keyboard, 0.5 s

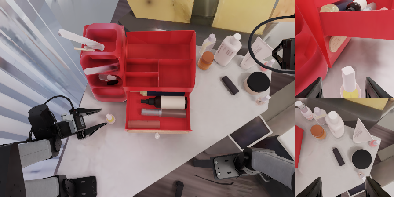R 345 477 262, -5 87 50, 99 -2 12, 49. L -164 725 146, 92 14 36, 35 9 -93, 49. Camera 798, 0 96 28, 100 0 0

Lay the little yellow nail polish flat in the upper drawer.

R> x1 L> d14 f2 w6 i1
